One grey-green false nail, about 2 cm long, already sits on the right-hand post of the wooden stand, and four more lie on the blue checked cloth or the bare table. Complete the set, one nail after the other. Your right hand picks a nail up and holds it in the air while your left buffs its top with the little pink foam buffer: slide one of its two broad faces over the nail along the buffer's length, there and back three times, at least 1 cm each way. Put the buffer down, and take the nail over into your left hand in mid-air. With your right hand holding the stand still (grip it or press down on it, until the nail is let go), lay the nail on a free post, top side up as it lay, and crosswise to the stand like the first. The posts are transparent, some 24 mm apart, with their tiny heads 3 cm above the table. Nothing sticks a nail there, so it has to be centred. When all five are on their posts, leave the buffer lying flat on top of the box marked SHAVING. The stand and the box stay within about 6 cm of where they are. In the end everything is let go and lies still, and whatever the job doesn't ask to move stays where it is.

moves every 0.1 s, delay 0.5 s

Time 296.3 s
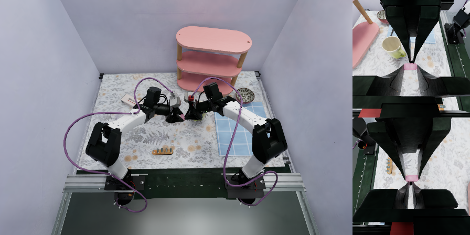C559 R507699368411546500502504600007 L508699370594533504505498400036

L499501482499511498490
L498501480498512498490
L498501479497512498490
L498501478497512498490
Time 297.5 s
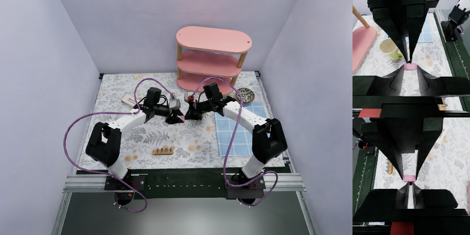C559 R508699368411546500502504600007 L508699367595532498497502400036

L497500493496503499490
L498500493496503499490
L498500493496503499490
L497500494496503499490
L498500493496503499490
L498500493496503499490
L498500493496503499490
L497500494496503499490
L497500493496503499490
L498500494497503499490
L498500495497502499490
L498500495497502499490
L498500495497502499490
L498500495497502499490
L498500495497502499490
L498500495497502499490
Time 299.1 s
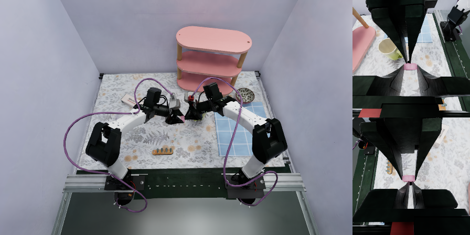C559 R508699368411546500502504600007 L508699367595532497496501400036

L497500495497502499490
L498500495497502499490
L498500496497502500490
L498501496497502500490
L498500496
L498500496
L498500497
L498500497
L496497497
L495494497
L489489497
L484485498
L478484499
L475483499
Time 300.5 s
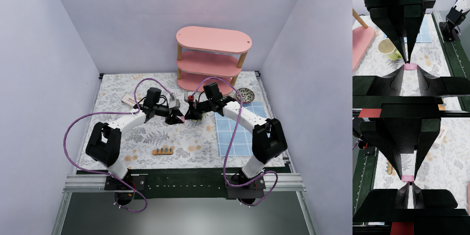C559 R507699368411546500502504600006 L508699366595531496496500400036

L474494500503498499490
R501502498 L475501502506497497490
R502502498 L482514504507493497490
R502502498 L489525505507489498490
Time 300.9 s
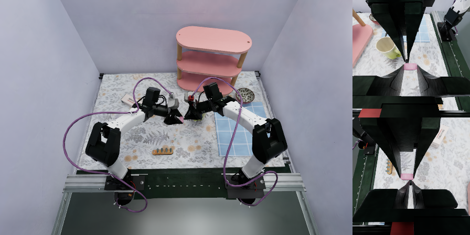C559 R507699368411546500502503600007 L505699366595532494495496400036

R501502498 L497528511508485499490
R501502498 L501526518510481499490
R501502498 L504523524512478499490
R502502498 L506523526512478499490
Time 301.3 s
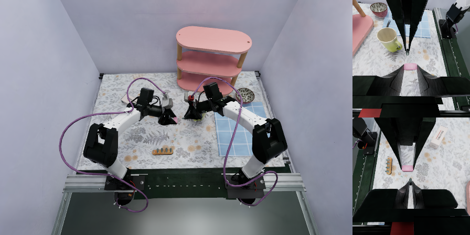C559 R507699368411545500501503600007 L496703366594535498502491400036

R502502498 L507512526511482499490
R502502498 L505511526510484499490
R501502498 L504508525510486498490
R501502498 L503509520509490498490
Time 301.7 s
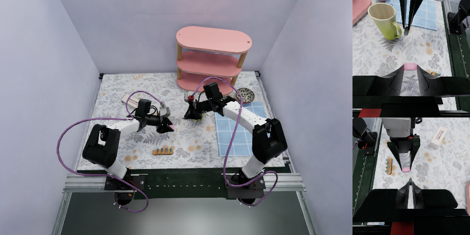C559 R507699368411545500501503600007 L494719363592537510515489402036

R501502498 L503511516508493498490
R501502498 L503504515508495498490
R501502498 L504499515509497497490
R502502498 L503496512507497498490
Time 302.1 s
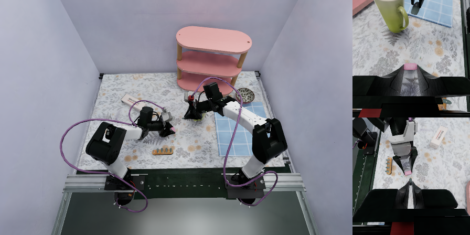C559 R507699368411545500501503600007 L495727366589538524528493404036

R501502498 L503496510506498499490
R501502498 L501496507504498499523
R501502498 L501496507504498499523
R502502498 L501496507504498499520
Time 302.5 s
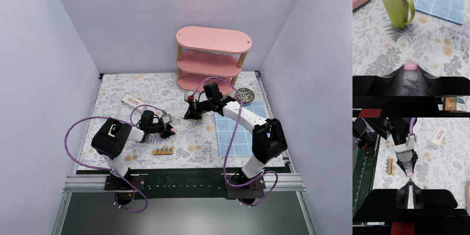C559 R507699368411545500501503600007 L495732368588538528532495406036

R502502498 L501496506503498500500
R501502498 L501496506503498500500
R501502498 L501496506503498500500
R501502498 L501496506503498500500
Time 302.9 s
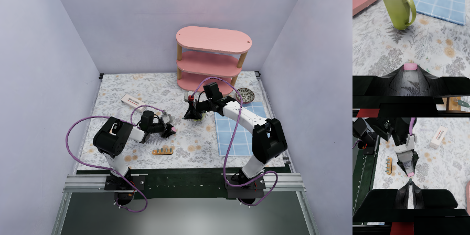C559 R507699368411545500501503600007 L495732368588537529533496406047

R502502498 L499489506503498500500
R502502498 L497482506503498500500
R501502498 L495466506503500500495
R501502498 L495450506503503499495
R501502498 L499435508505508499479
R501502498 L503427509506513498483
R501502498 L508430502504518499474
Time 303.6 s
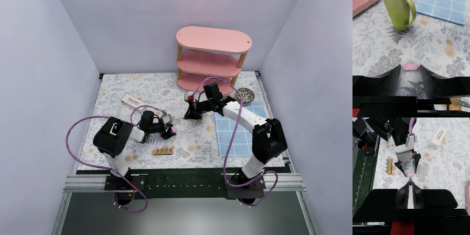C559 R507699368411545500501503600007 L495732368588537529533496406058

R501502498 L510435494501520500486
R501501499 L512439490500521501490
L513440488500520500500
L515447487500518500500
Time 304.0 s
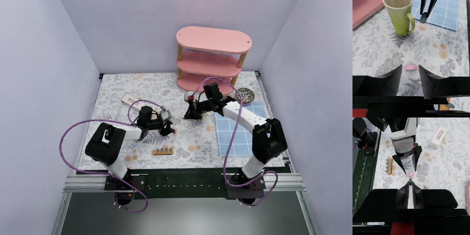C559 R507699368411545500501503600007 L495721369589536527531497405043

L517458486499515500500
L515480486498511500500
L512496488498508500500
L509503492499505500500
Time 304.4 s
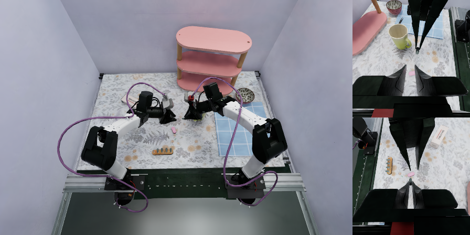C559 R507699368411546500501504600007 L499699372593535512513499401024

L507502496501503499500
L507502498502503499500
L507503499502503498500
L506502501503502498500
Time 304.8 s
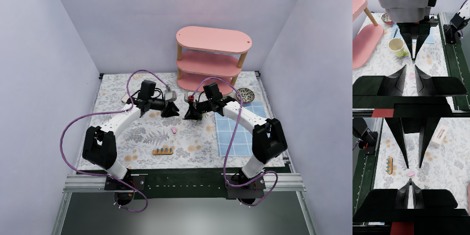C559 R507699368411546499501504600007 L503690370593536502504498400024

L505501501503502498500
L505497501503502498500
L505495501504502498500
L505495501504502498500
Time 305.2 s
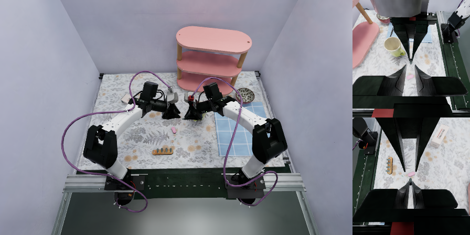C559 R507699368411546499501504600007 L504692369593536500502496400024

L504495501504502498500
L504495502504501498500
L504495502503501498500
L504495502503501498500
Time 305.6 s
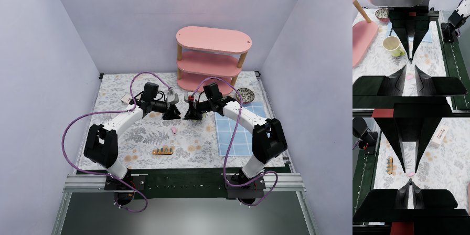C559 R507699368411546499501504600007 L504693368593537500502496400024

L504495502503501498500
L504495501503501498500
L503495501503501498500
L503496501503501498500
L503495501503501498500
L503495501503501498500
L504494501503501498500
L504494501503501498500
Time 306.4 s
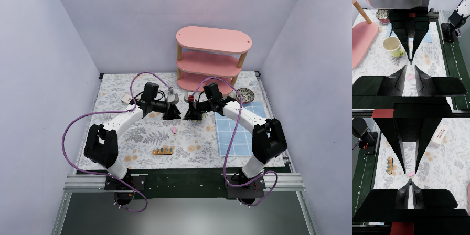C559 R507699368411546499501504600007 L504693369593536500502496400024

L504494501503501498500
L503494501503501498500
L503494501503501498500
L503495501502501499500
L502495501
L503495500
L502495500
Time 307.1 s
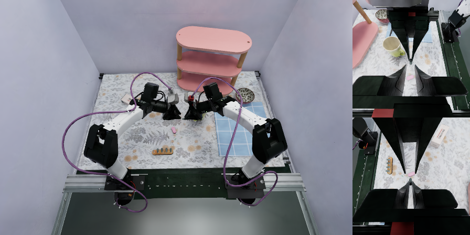C559 R507699368411546499501504600007 L504693369593536500501496400024

L502495501
L502496501
L502495501
R500500500 L503498501
L504501501
L505504501
L505506501
L505508501
L505507502
L506506502
L506506503
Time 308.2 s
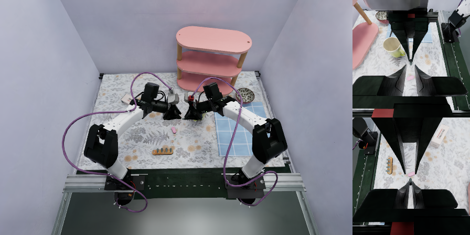C559 R507699368411546499501504600007 L505693369593536500501497400024

L505505503
L505505503
L504505504
L503504504
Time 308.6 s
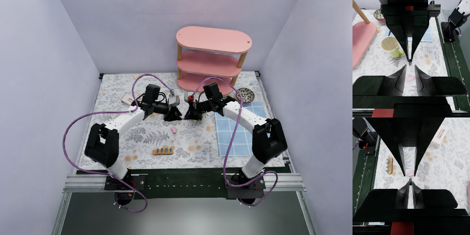C559 R507699368411546499501504600007 L506696368593536499500497400024

L502504505
L501503505
L501502505
L501502504
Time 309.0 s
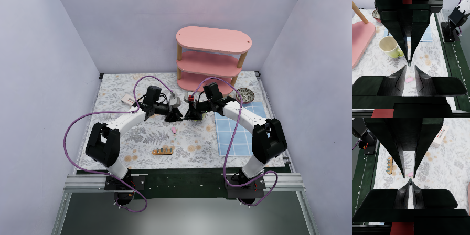C559 R507699368411546499501504600007 L507697367594535498500497400024

L501501504
L501501504
L501501504
L501501504
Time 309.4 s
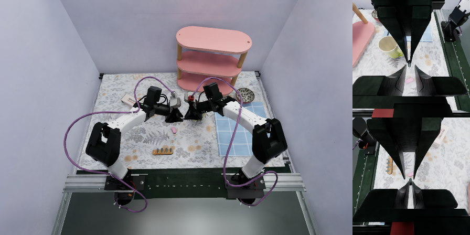C559 R507699368411546499501504600007 L507698367594535498499497400024

L501501504
L501501504
L501501504
L501501504
L501501503
L501500503
L501500503
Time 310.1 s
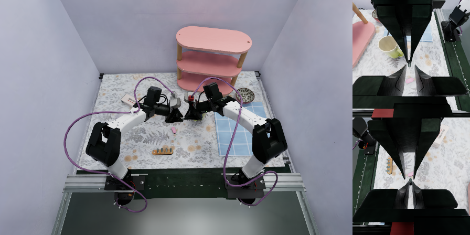C559 R507699368411546500502504600007 L507699367594535499499497400024

L500500503
L500500503
L500500503
L501500503
L501500502
L501500502
L501500502
L501500502
L501500502
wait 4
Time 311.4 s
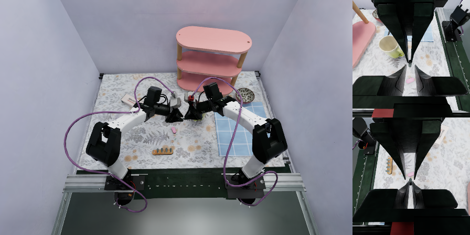C559 R507699368411546500502504600007 L507699368594535499500498400024

hold
L500499500500500500482
L500499499500500500482
L500499499500500500487
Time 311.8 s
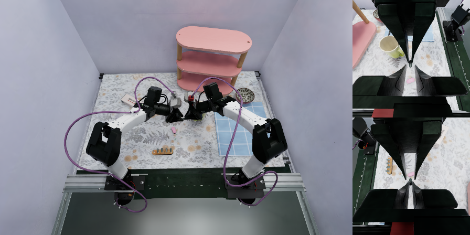C559 R507699368411546500502504600007 L508699368594535500501498400024

hold
hold
hold
hold
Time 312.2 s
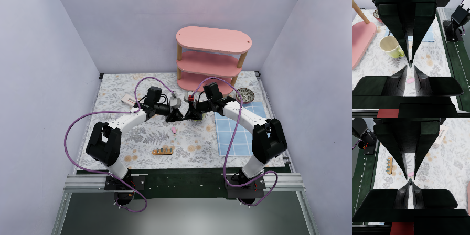C559 R507699368411546500502503600006 L508699368594535500501498400013

hold
R500501499499500500524
R500501499499500500524
R500501499499500500519
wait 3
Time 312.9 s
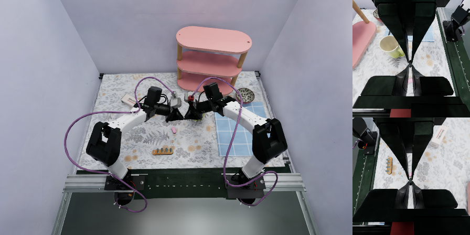C559 R507699368411546500502503600008 L508699368594535500501498400006

hold
hold
hold
R503499500
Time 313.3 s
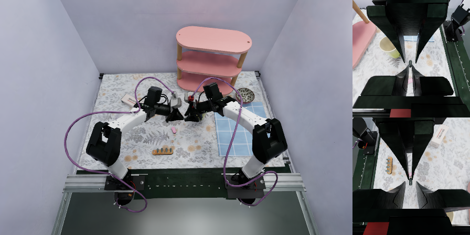C559 R508699368411546500502504600029 L508699368594535500501498400006

R505499500
R512497500 L496499500
R519495499 L493499500
R520495495 L487498498
R517496491 L482497495
R503502483499500499500 L473497489500497499500
R493508478498502498500 L469497482501494499500
R486511479495508496508 L469497477501488498500
R483510485495515494508 L473495479502482498500
R484507495494520493515 L476495487503477498500
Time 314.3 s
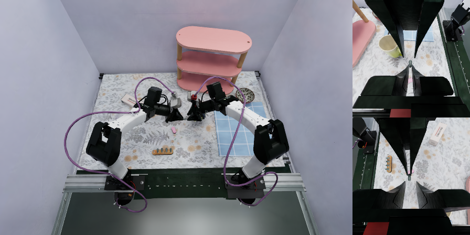C559 R512698368411546502504504600029 L507700368593536500501497400006

R486507500494524492510 L477496493503474499500
R488507503493526492515 L479497497502472499500
R489509503492527492509 L480499497501471499500
R491508504491527493514 L481499496501471499500
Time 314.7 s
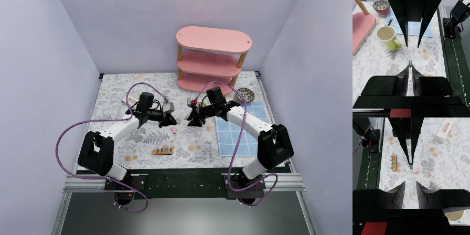C559 R510701360413549500505508600034 L498701361593537506508496400006

R491507504491527494508 L480500497501470499500
R491507504491527495513 L479500498501469499500
R491507504491527495508 L478502498501469500500
R491507504491527496513 L476504498500468500500
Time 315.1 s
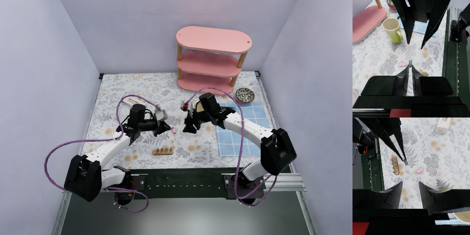C559 R505704355419557512524515596053 L489701354588536530533498406006

R491507504491527496508 L474507497498467501500
R491508505490527497513 L472510497497467501500
R490509504489527497508 L471511497497466502500
R490510504488527497511 L470513497497466502500
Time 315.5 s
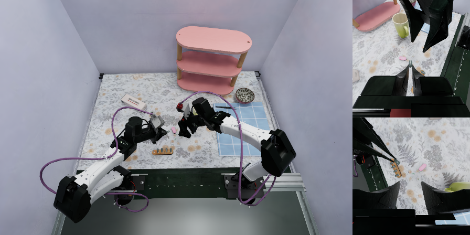C559 R502706353425563520542521588065 L485701349580535548552500414006

R490510504488527497506 L469512497497466502500
R489508504489526499505 L467513497498465502500
R489507505490526500500 L465512497499464502500
R489508504490526501500 L464512496500464502500
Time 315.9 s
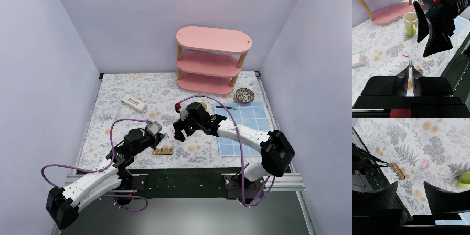C559 R499708350432568529560528575080 L481701344568533566570500428006

R488509504490526501500 L463511496501464502500
R487509503490526502500 L464510497501466503500
R487509503490526502500 L467505498503468502500
R487509503490527503500 L472499500504472500500
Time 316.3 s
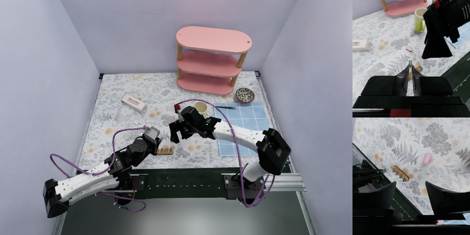C559 R497711348440573533574535557088 L477703340552534578584498445006

R487510503491527504500 L475496500506475499500
R487511502491527504500 L478498500506478499500
R487514502492526505500 L481498500506481499500
R487517503493524504500 L485500501506483499500
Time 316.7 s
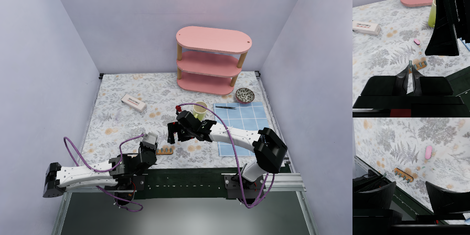C559 R494715345446576536584543534088 L471710335528540588595501470006

R488519504495521504500 L488499502507485499500
R491519505498517502500 L492497503507488499500
R494518506500512501500 L495496504508492499500
R496516508502509500500 L497495505508495499500
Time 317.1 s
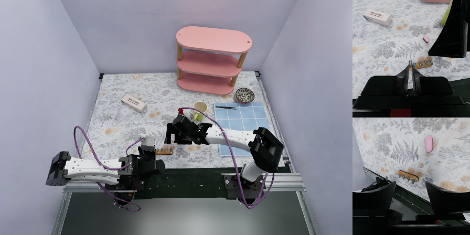C559 R491717342450578538586548513088 L467713333513540591599501485006

R496515509503506499500 L499494506508497500500
R497514508503505498500 L498495506507498502500
R496515507503504498500 L498497506507499504500
R497515506503504498500 L499498506507500503500
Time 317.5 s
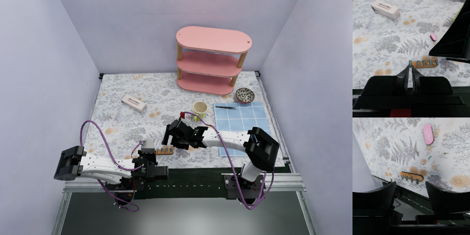C559 R488720340453579540585553496088 L464717331501541591600502498006

R498515507503503497500 L499498506507500504500
R499513507503503497500 L498496506507500504500
R500511508503503497500 L497494506507500504500
R500509508503503497500 L497493506507500504500
